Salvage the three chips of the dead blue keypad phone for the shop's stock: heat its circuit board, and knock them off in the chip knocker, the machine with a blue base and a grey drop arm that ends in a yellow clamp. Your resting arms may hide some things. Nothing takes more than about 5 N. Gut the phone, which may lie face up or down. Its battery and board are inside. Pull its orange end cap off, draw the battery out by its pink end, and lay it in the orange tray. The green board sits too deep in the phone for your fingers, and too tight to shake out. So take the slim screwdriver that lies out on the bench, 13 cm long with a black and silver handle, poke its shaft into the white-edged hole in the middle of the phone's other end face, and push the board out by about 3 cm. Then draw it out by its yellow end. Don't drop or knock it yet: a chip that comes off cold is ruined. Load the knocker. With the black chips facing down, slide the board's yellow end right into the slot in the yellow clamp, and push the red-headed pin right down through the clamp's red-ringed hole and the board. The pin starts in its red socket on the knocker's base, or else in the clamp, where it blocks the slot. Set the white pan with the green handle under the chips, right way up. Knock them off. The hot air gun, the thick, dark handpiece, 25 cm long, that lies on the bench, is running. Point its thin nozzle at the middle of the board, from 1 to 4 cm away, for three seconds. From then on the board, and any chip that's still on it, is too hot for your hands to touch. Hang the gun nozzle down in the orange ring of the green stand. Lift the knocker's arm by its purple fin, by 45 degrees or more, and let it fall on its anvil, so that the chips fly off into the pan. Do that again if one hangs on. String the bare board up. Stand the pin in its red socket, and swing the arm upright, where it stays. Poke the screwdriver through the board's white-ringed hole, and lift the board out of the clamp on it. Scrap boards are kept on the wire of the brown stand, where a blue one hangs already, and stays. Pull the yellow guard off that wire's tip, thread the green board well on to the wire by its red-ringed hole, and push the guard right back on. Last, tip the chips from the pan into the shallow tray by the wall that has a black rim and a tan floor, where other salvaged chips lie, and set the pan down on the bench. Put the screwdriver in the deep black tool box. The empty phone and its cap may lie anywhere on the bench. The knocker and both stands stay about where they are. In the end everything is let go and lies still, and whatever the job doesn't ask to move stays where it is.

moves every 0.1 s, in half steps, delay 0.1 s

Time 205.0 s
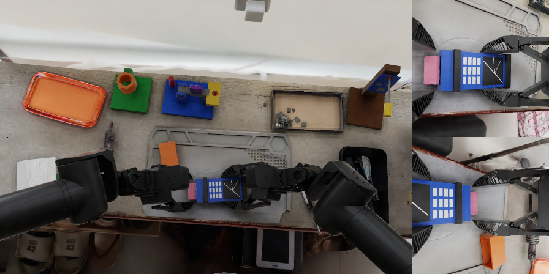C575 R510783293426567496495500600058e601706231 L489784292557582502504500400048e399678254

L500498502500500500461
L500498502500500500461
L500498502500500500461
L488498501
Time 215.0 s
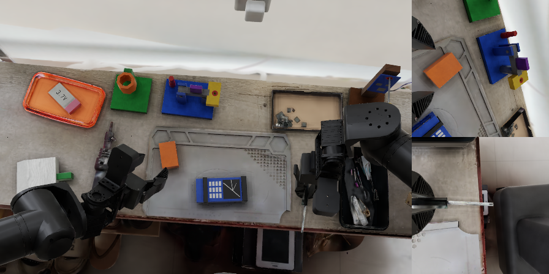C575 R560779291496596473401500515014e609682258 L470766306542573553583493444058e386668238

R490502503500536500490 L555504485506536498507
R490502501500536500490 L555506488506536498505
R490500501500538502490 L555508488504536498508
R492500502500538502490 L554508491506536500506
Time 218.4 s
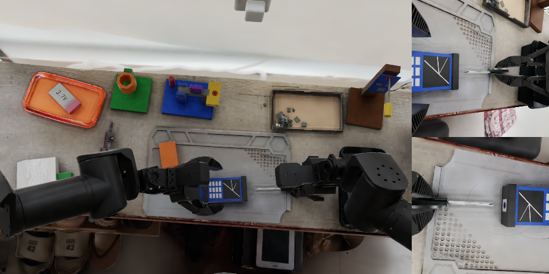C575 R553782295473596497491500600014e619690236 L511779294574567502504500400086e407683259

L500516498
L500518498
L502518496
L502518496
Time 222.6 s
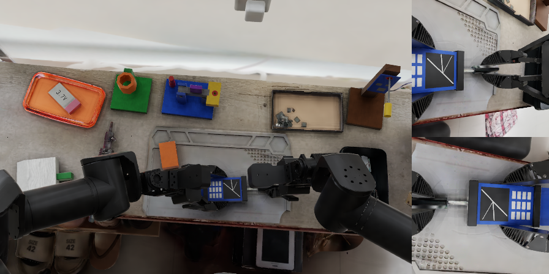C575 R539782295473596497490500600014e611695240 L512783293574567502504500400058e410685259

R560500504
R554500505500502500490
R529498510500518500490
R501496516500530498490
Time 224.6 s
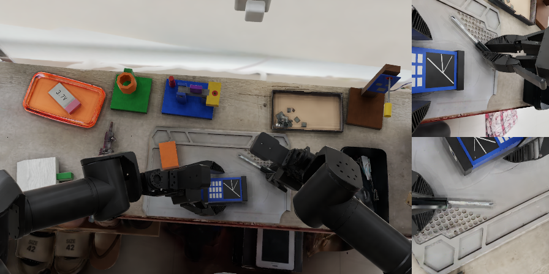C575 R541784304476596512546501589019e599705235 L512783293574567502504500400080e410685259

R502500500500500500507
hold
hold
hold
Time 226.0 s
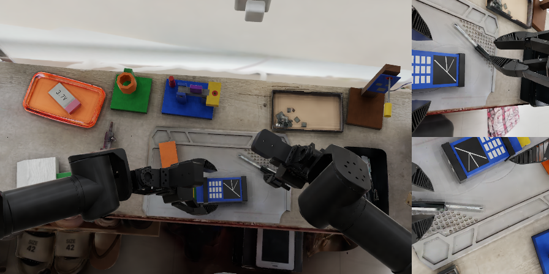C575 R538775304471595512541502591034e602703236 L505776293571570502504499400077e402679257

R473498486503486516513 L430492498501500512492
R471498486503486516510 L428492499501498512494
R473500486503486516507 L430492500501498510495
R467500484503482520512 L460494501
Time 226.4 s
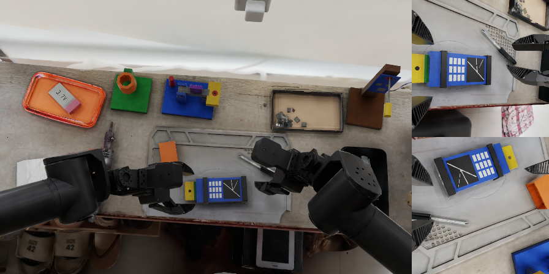C575 R532774301458590510531503595047e605703231 L490775292565576503505500400069e396673253

R463500482506480524511 L488496501
R463502480506480524517 L500496500
R463502480504480524513
R481504489501488514508
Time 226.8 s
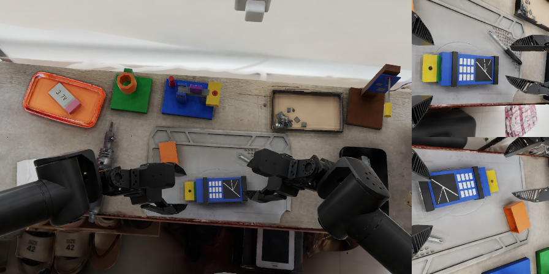C575 R523773298442581507516503599061e607703228 L487774292564577503505500400068e394671252

R486504493501490510513
R475500490503486514510
R475502490503486514508
R485504491501492508500
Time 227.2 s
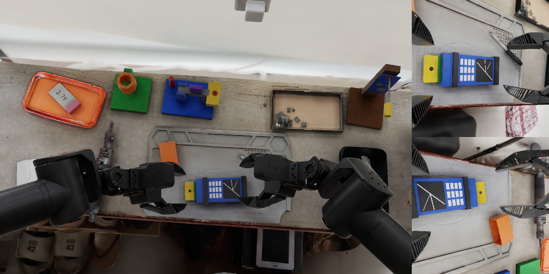C575 R519773296434575502506502600074e607703227 L486774292564577503505500400068e394671252

R488504493500494506510
R486500493501494508510
R486502493501492508508
R486502493501492508500
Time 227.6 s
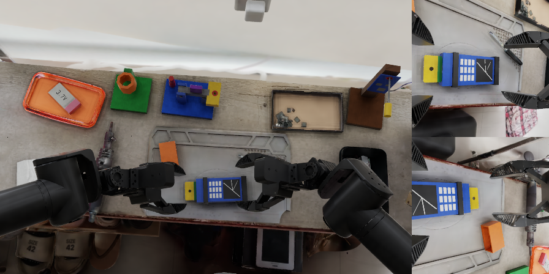C575 R516773295430571500500501600083e607704227 L486774292564577503505500400068e394671252

R484502493501494508500
R486502493501494508500
R490502495500496504500
R496504498
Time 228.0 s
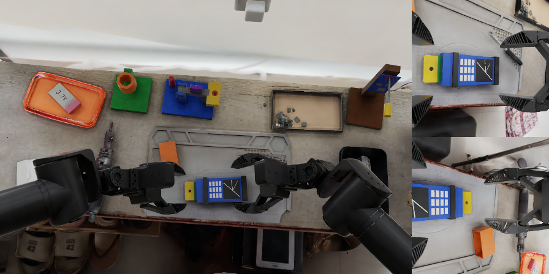C575 R513773294426567497496500600085e606704228 L486774292564577503505500400068e394671252

hold
hold
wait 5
R490526501 L508522503
R478552499 L516542505500502500500
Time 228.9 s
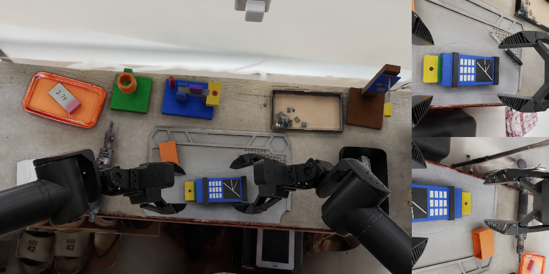C575 R512774294426567497495500600085e605705228 L487775292564577503505500400068e394671252

R484556497 L514548499
R496546498 L504544496
R502526502 L498526496
R500508500 L498512496
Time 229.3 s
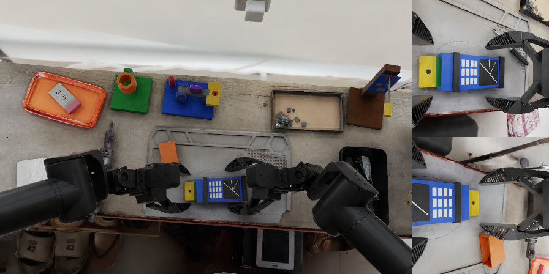C575 R510783293426567497496500600085e600707230 L489782293564577503504500400068e398675254

hold
L500504498
R500498500500500500460 L502504498500500500460
R500498500500500500460 L502502496500500500460
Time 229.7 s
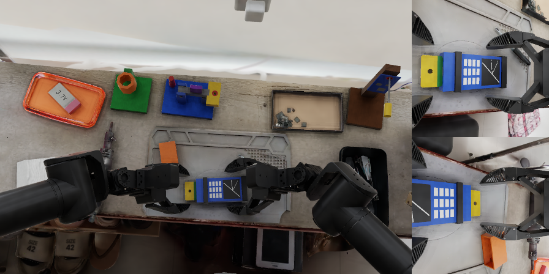C575 R510784293426567496496500600083e599707230 L488782293564577503504500400065e398676254

R500498500500500500460 L502502498500500500460
R500500500500500500460 L500502498500500500460
R500500500500500500460 L500500498500500500460
R500500500500500500460 L500500498500500500460
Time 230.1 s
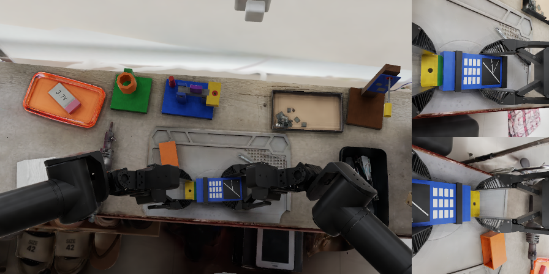C575 R510784293426567496495500600058e599707230 L489783293564577503504500400045e398676254

R500500500500500500460
L490500499
L478500497
L460502499
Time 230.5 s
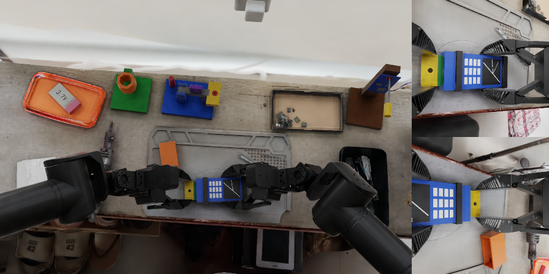C575 R510784293426567496495500600058e599707230 L488783293564577503504501400045e398676254

L450502497
L442502498
L440502498
L442502498
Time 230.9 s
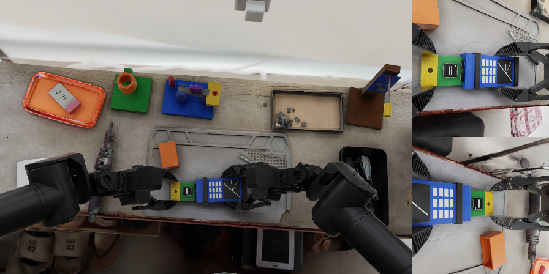C575 R510784293426567496495500600058e599707230 L478783292564577503504500400045e394674250

L442504498
L444500500
L450496499
L466496500
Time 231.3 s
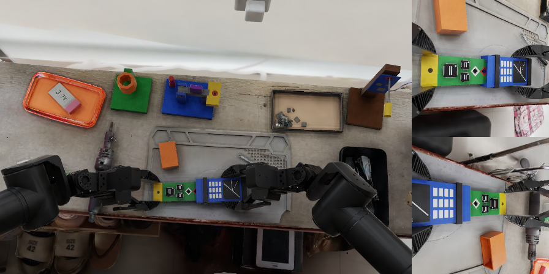C575 R510784293426567496495500600058e599707230 L468782292564577503504500400045e391671247

L484486501
L492478502
L494476504
L496478506
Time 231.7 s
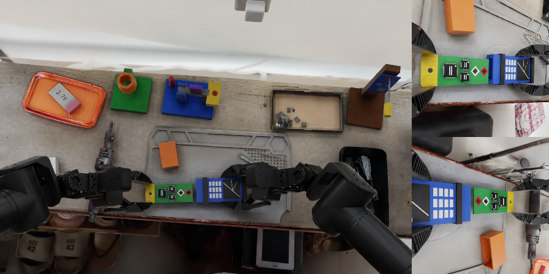C575 R510784293426567496495500600058e599707230 L464780291564577502504500400045e389669245

L497480508
L497480508
L497480508
L498482506
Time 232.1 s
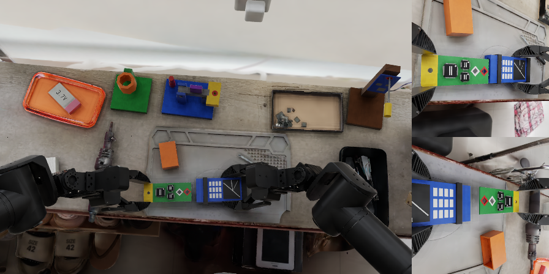C575 R510784293426567496495500600058e599707230 L463777291564577502504500400045e388667243

L499488508
L499494508
L499496508
L498496506
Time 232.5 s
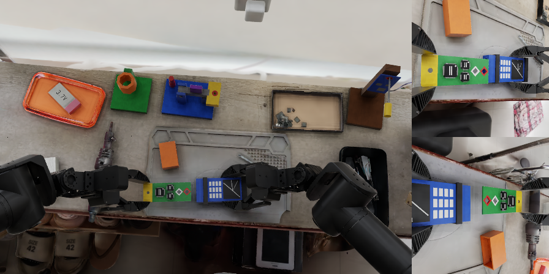C575 R510784293426567496495500600058e599707230 L463776291564577502504500400045e387666243

L498496506
L498496506
L500498504
hold
hold
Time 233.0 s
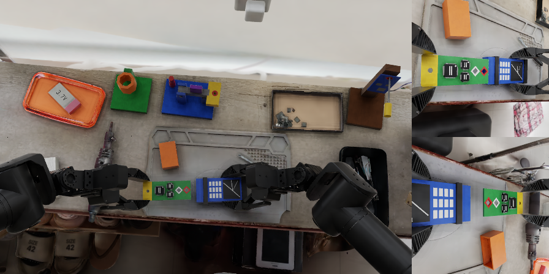C575 R510784293426567496495500600058e599707230 L463775291564577503504500400045e387666243

hold
R500500500500500500518
R500500500500500500518
R500500500500500500516
R500500500500500500508
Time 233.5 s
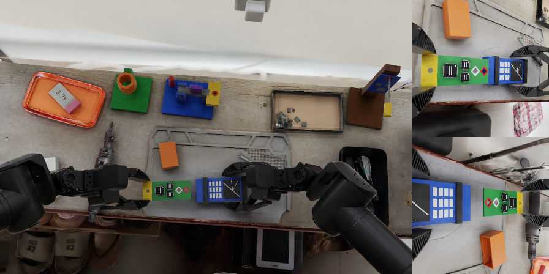C575 R510783293426567497495500600070e599707230 L463775291564577503504500400045e387666243

hold
hold
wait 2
R506472500502500500500
R512442501504500500500
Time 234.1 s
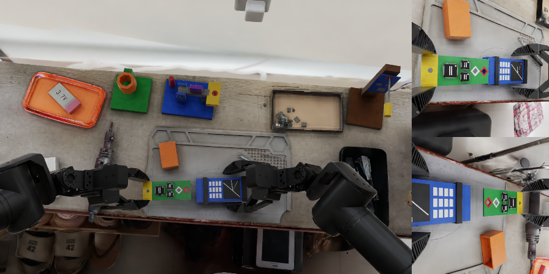C575 R510783293426567497496500600075e600707230 L463775291564577503504500400045e387666243

R510428501
R510446499514498505500 L502470500496500498490
R512464499526498506500 L506440500492500499490
R514480495522498503500 L508436505
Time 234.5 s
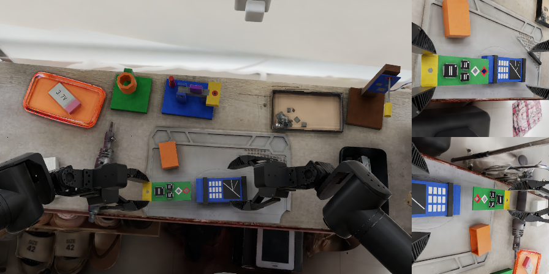C575 R513772295425566502495492600075e607704227 L463772291564577501504497400045e387665243

R512474495526498504500 L524454504484496495490
R514468501536498506500 L534468500468494494490
R520472497536496506500 L540470505465494492490
R518470497536496506500 L539470510465492492490
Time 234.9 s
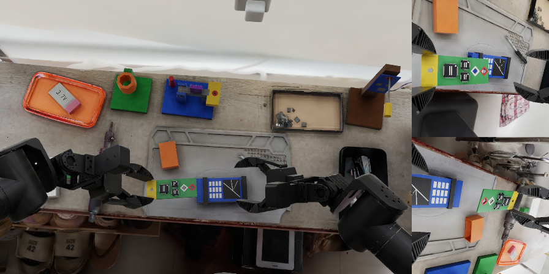C575 R516766295423562516495469595075e613700221 L468763291567574490507481402045e386662244

R520470499536498506500 L537472508466492494490
R518468497536498506500 L539472508466494494490
R518468497536498506500 L538472506465494492490
R518468497536496506500 L538474506465492492490
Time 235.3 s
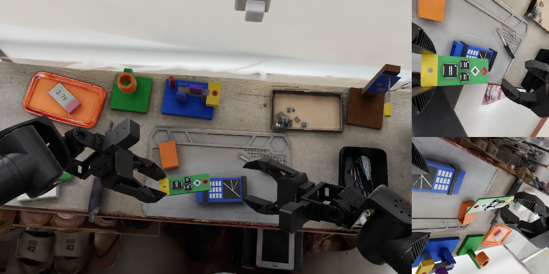C575 R520759296420552531496444583075e619696216 L476758291571566475511455411045e391664252

R520470497538496506500 L536474506464492494490
R522472501538498504500 L539472508464494494490
R522474499536498504500 L539472508466494494490
R520472499536498506500 L537472508466492494490
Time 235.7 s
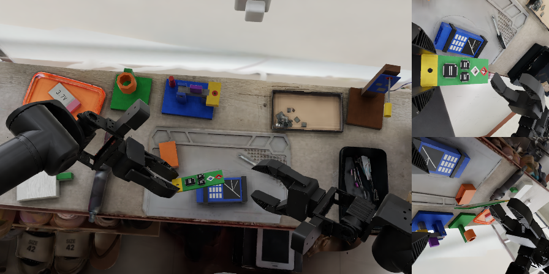C575 R524752296418538542497423563075e623692213 L484752291576554463512432427045e397666259

R522472499536498506500 L536474506463492492490
R522472499536498504500 L536474506463492492490
R522472501536498504496 L538476506464492494490
R520472499536498506500 L536476504464492494490
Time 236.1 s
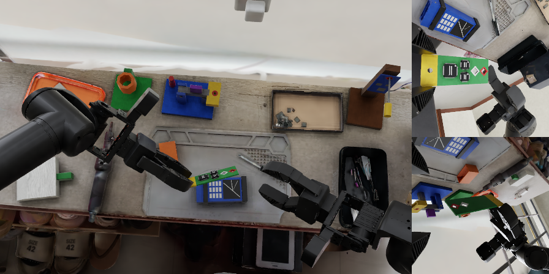C575 R528745297416522550499408539075e625690211 L492746292581539455512415449045e405669266

R522474499536498506500 L538474504463494492490
R522474499536498506500 L536476504463494492490
R522472501536498504500 L538476504464492494490
R522472503536498504500 L536476504462492494490
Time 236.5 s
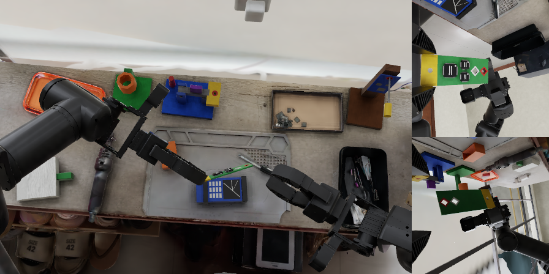C575 R532739297414504552503401513072e625689211 L499740292585522451509404473045e413672271

R514484503520500503500 L528482502472494494490
R504498502 L518492501484496497490
L510496499488496499490
L514492499488498497490
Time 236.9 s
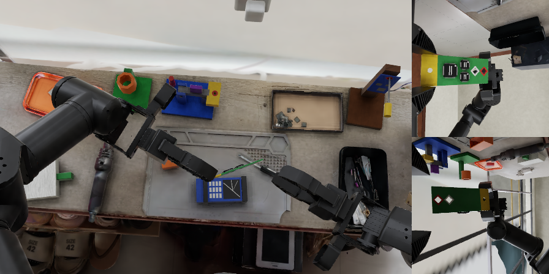C575 R535736297414497551504400500072e626689211 L504737293587511452507401491045e420675274

L514492499486498497490
L514494499486498497490
L506500498492498499490
L502502496
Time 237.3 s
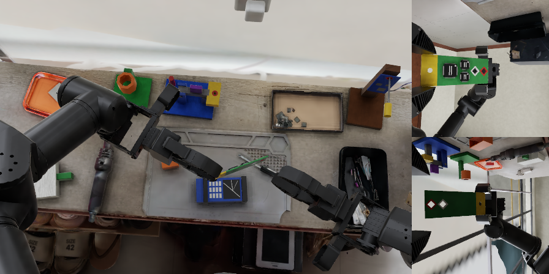C575 R534736297414496551504400500072e626689211 L507735293588505453505400499045e423676275

hold
hold
hold
R487500511
R475498520502498500500
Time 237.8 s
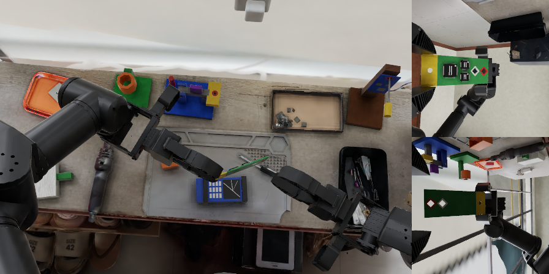C575 R534736297414496552504400500072e625690211 L507735293588505453505400500045e423676275

R473498522
R479502515
R483502509
R486502505
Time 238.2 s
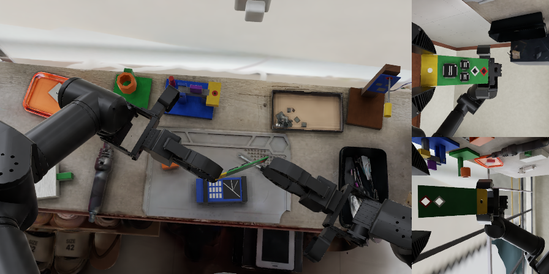C575 R529735301414496551505400499072e622693213 L507735293588504453505400500045e423676275

R486502505
R486504505
R486504507
R488504507
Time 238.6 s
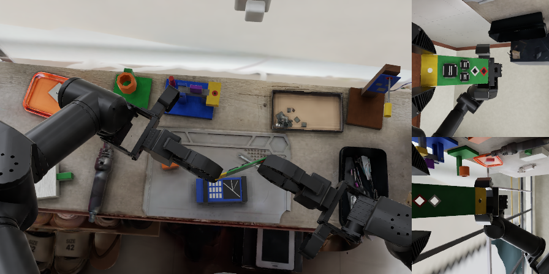C575 R526735302414495551505400499072e621694214 L507735293588504453505400500045e423676275

R492502504
R496504500
R498504498
R498504498
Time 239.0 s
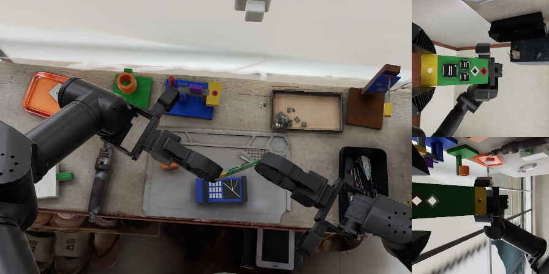C575 R525735303414495551505400499072e620695215 L507735293588504453505400500045e423676275

R500504498
R500504498500498498460
R500502498500498498460
R500500498500498500460
R500500498500500500460
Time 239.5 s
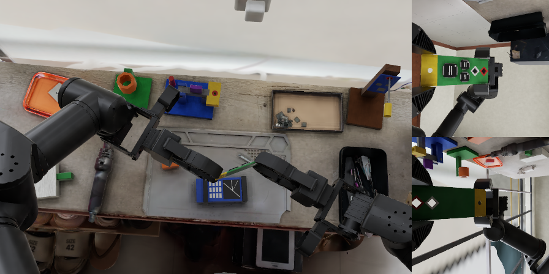C575 R525735303414496551504400500046e620695215 L507735293588504453505400500045e423676275

R500500498500500500460
R500500498500500500460
R500500500500500500460
hold
